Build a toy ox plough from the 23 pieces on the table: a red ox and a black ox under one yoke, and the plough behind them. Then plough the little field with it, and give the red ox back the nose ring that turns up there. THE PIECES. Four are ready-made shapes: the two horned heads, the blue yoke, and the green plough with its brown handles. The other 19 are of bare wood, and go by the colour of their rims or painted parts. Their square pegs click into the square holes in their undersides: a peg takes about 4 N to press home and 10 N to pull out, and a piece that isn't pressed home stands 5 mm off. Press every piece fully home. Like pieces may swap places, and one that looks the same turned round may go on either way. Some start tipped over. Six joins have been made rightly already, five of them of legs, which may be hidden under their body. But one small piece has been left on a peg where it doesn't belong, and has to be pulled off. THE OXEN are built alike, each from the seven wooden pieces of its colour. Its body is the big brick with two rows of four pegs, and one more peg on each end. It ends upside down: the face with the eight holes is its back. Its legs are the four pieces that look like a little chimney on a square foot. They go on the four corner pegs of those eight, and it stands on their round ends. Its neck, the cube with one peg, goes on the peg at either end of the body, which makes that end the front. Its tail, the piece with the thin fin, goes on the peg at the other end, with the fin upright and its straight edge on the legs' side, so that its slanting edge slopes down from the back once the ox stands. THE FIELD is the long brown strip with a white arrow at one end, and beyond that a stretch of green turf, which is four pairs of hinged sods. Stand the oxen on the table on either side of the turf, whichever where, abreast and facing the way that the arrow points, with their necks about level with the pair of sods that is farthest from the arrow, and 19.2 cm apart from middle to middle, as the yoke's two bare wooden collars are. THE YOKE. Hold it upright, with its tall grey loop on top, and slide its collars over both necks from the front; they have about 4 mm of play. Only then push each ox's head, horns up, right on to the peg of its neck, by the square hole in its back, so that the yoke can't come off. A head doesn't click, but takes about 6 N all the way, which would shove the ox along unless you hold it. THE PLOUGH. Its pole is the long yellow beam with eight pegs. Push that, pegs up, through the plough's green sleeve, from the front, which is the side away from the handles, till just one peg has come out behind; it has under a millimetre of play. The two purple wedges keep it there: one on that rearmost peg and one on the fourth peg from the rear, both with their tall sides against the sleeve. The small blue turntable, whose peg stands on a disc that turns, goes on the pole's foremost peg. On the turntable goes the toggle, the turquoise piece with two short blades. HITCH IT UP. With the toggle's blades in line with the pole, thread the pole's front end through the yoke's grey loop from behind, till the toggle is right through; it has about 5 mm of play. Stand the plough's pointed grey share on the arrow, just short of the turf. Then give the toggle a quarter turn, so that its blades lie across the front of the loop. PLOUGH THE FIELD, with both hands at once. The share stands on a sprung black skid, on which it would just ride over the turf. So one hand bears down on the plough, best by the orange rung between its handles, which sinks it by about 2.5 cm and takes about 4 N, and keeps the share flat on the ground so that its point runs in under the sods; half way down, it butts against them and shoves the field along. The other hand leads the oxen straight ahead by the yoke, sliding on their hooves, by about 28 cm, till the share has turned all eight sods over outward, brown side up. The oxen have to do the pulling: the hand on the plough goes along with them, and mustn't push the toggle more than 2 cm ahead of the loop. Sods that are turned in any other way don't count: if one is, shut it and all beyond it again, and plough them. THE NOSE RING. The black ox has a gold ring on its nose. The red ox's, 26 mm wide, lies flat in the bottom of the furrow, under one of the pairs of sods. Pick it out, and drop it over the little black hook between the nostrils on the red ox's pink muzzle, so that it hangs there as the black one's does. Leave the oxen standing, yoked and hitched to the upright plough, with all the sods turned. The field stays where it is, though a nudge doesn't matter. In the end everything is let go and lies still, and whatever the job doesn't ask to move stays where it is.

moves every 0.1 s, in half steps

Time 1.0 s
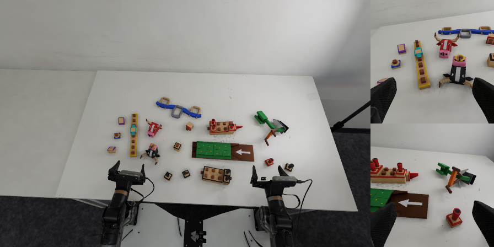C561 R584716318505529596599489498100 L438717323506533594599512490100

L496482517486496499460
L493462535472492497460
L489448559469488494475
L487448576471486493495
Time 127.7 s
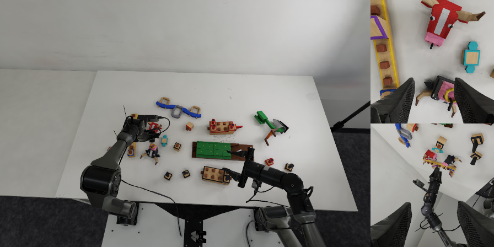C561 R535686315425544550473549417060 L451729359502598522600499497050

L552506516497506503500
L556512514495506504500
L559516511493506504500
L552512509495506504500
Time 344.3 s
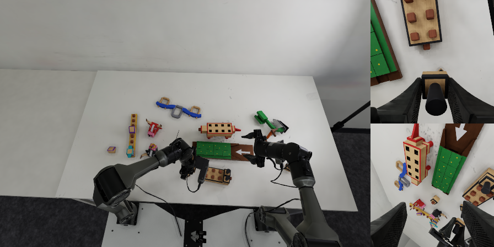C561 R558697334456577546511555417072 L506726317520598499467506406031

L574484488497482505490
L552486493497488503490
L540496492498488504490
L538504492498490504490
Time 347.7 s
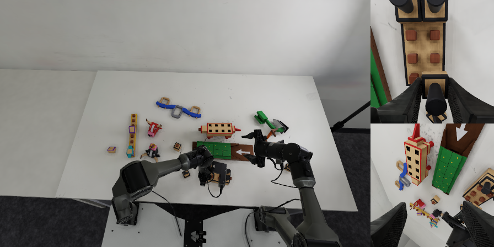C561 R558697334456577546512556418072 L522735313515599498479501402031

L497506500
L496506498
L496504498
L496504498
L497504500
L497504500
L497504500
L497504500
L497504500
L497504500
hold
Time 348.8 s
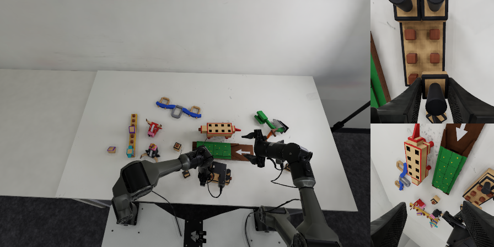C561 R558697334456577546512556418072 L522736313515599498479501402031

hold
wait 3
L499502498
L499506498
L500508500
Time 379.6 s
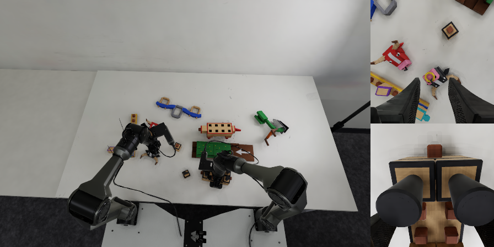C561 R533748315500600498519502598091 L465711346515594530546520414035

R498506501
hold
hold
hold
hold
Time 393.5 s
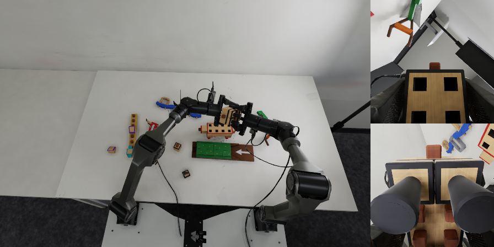C561 R544691370419526553482575436063 L555697376598520495518427566069

L498500501500500500460
L498500501500500500460
L498500501500500500460
hold
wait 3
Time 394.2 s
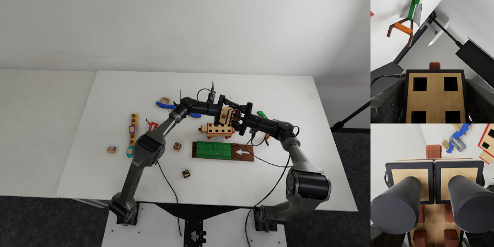C561 R544691370419526553482575436063 L555697376598520495518427566069

L500500500500500500524
L500500500500500500524
L500500500500500500519
hold
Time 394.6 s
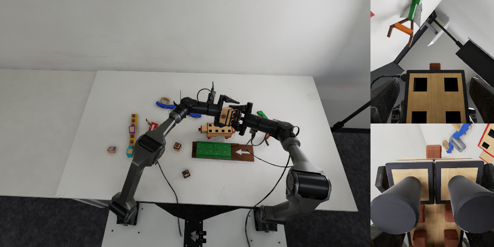C561 R544691370419526553482575436063 L555697376598521495518427566091

hold
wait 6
L498502504499506496500
L495504507498512491500
L497502503498512491500
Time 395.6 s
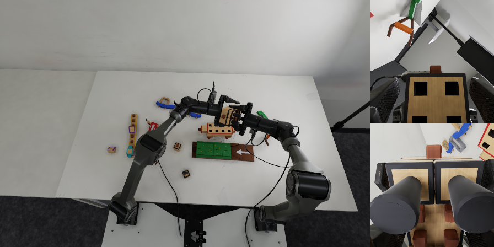C561 R544691370419526553482575436063 L555698377598519492519427565091

L494500502498506494500
L497494500
L499488498
L499490498
L499490498
L499490496
L499490498
L499490498
L499490498
L499490498
L497490497
L497490497
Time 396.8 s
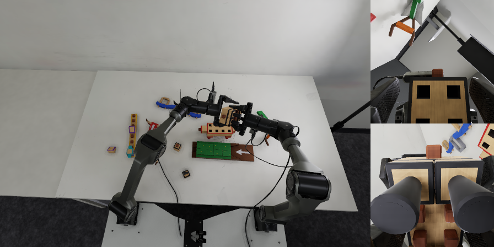C561 R544691370419526553482575436063 L555699377598518491520427566091

L499490498497502497460
L499490498497502497460
L497490497499502496460
L499494496500502497460
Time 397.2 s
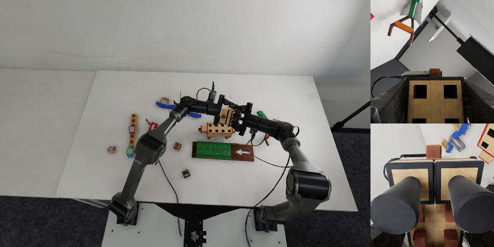C561 R543691370419526553482574436063 L555699377598518491519427566063

L499494496499502498460
L499494496499502498460
L499494496
L499494496
L499494496
L499494496
L499494496
L499496496
L499496496
L499496496
L499496496
L499496496
L499496496
L500496497
L499496498
L499496498
L500496497
R500500500500500500514 L500496497
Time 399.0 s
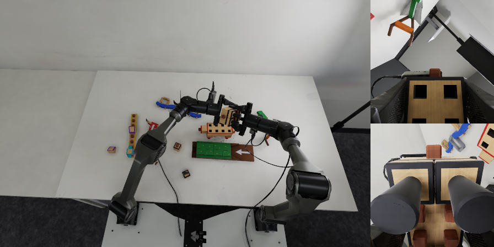C561 R543691370419526553482575436064 L555699377598518491519427566063

R500500500500500500508 L499496498
R500500500500500500505 L500496497
L500498503
L501498507
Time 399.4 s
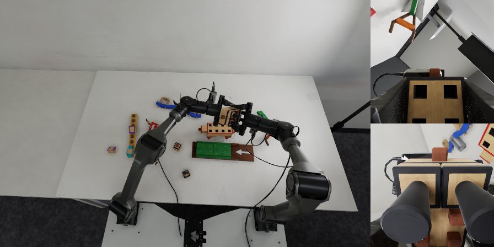C561 R543690370419526553482575436071 L555698376598517489520428566063

L501498507
L501498507
L501498507
L501498507
L501498507
L501498507
L499498506
L499498506
L501498504
L501498504
L501498504
L499498506
L499498506
L499498506
R513496487 L496502508502496499490
R524492475502496499500 L493504511501494502490
R509494470503490495489 L468508527504488507490
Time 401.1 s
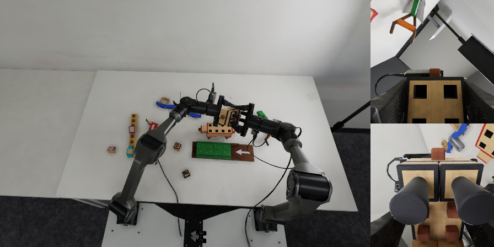C561 R545691368419526553482574436069 L554699377598518490520429567063

R487496469507484489489 L444508542507484512490
R480498475507486489494 L447506539510486512490
R474516478509478480500 L432512543511486517490
R467536476511470470500 L414520553514484523490
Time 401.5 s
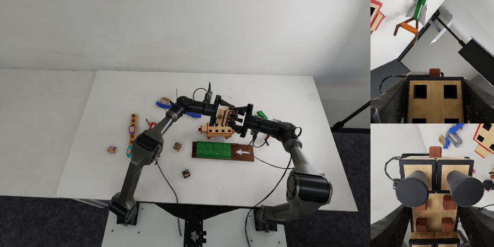C561 R543690367417527549486575435064 L550699377597522492522428566063

R461550475516462460500 L398518556515482527490
R460562474518458456506 L390514558515478527490
R457564473517456458500 L393496555515476524490
R455554480516458463500 L410478533517482520490
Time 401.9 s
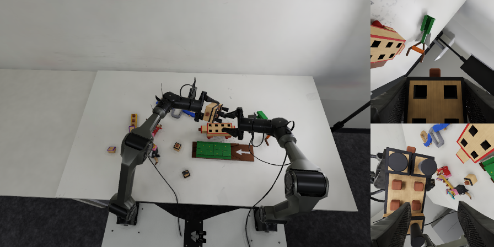C561 R536698362415542533516580442061 L531701385593536504526427563063

R454546486517460468500 L422478510517490520490
R500500500500500500500 L500500500500500500490
R500500500500500500500 L500500500500500500490
hold
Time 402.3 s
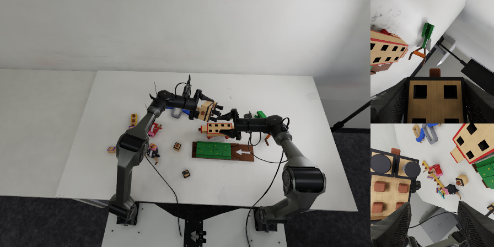C561 R534701361415545528524579444061 L527700386592540507528426561063

R496500498
R496500498 L500494497
R496500498 L500494497
R496500498 L500496497
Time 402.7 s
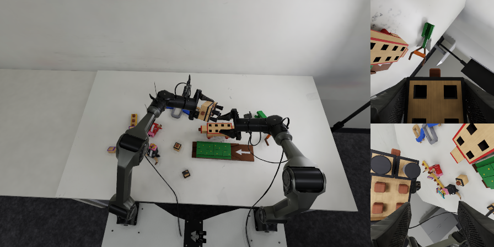C561 R534701361415545528524579444061 L526700386592540507528426561063

R496500498
R496500498
hold
hold
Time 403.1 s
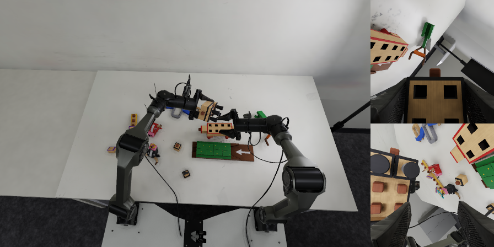C561 R533701361415546527526580445061 L526700386592540507528426561063

hold
hold
hold
R500504497502494496500 L472496500505496509490
R498506494505490491500 L440494500508492516490
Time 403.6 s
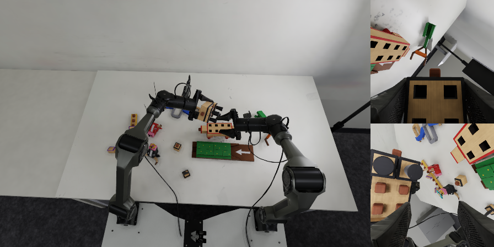C561 R533700361416547527528580447061 L525699385591542507530426560063

R497510490505486488500 L420490501514490523490
R497510490504488492500 L435492510511490517490
R488516489502484490500 L434496508511490517490
R480524488504480486500 L427500503511488519490
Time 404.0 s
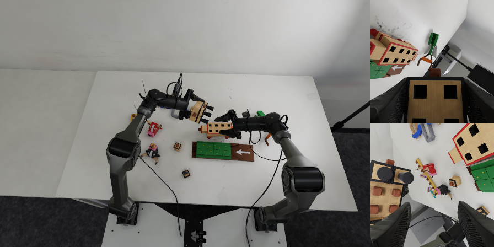C561 R533701360417551524535580452061 L515697385586549513534425557063

R474530488507476484500 L415500498512488524490
R482524491504482489500 L436498504510490518490
R484524493505484488500 L434500502510490518490
R482526494507482486500 L428502498509488521490
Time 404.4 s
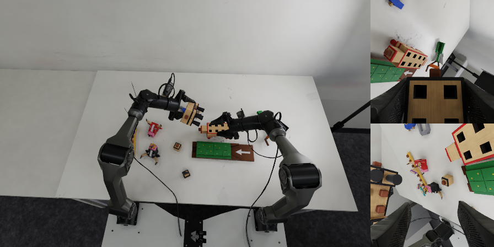C561 R529705358419557515548579461061 L502696382579558519541427554063

R478530492509478482500 L416504492511486522490
R485524497505484488500 L436502498508488516490
R486524499507486486500 L435502497510490518490
R484528500508484485500 L428504492509488521490
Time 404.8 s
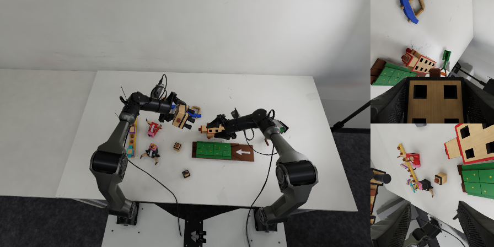C561 R525708357422562509558576471061 L491695380571565525546429553063

R480532498510480484500 L416504487510488525490
R487524500508486488500 L435504494507490518490
R487524500508486488500 L435506494508490519490
R486526502511484485500 L429508486507488520490
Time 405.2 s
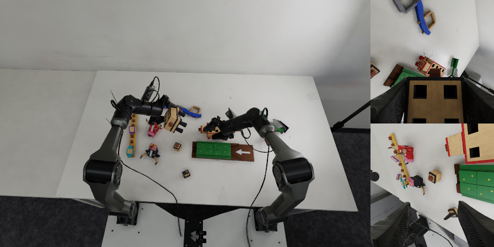C561 R522711355426567503566573482061 L480695376563571531552432552063

R481530503513480484500 L415508479509486524490
R487524503508486488500 L437506490508488519490
R488524505509486490500 L437506487508490519490
R485524504513484487500 L429508483508488522490
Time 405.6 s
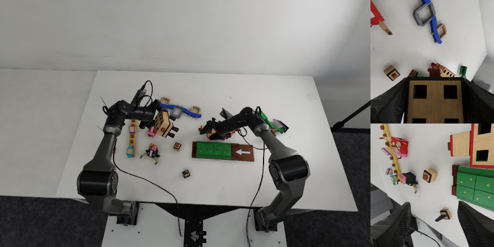C561 R519714355431572500572569493061 L469695371553577536557436552063

R481528503514480486500 L417510475508486525490
R487522503511486488500 L437508487508490519490
R488522505511486488500 L438508484507490520490
R487524506513484487500 L432510478508488522490
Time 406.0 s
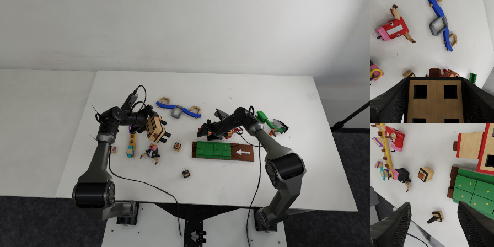C561 R516717354436577497576564506061 L459696366543581541561441553063

R481526505514480486500 L420510470508486525490
R485522504509486490500 L438508481507490520490
R485522504511486488500 L439508480505490522490
R484522506514484488500 L431510474506488523490
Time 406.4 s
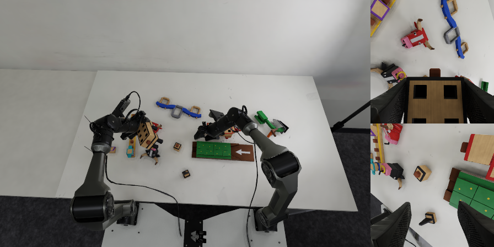C561 R514720353441581495579558518061 L449697360531584544565447555063

R481524505515480487500 L421512464506486526490
R487520506512486490500 L440510477505490519490
R485520507512484490500 L441510476505490522490
R482520507514482488500 L436510470505490525490
